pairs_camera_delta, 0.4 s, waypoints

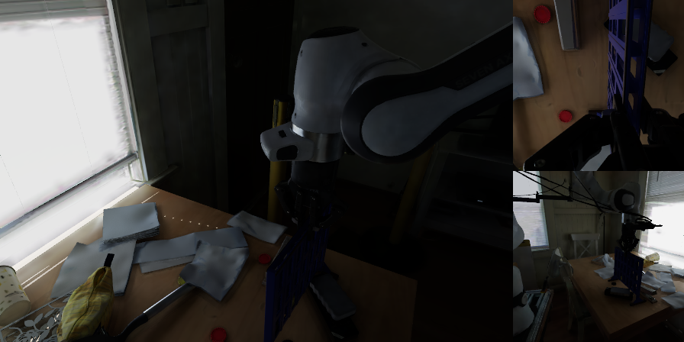R 92 111 603, -2 85 52, 84 30 -46, 18. Camera 643, 2 -85 -52

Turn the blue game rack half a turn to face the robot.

position x=+1 y=+1 z=+0 grip=+31
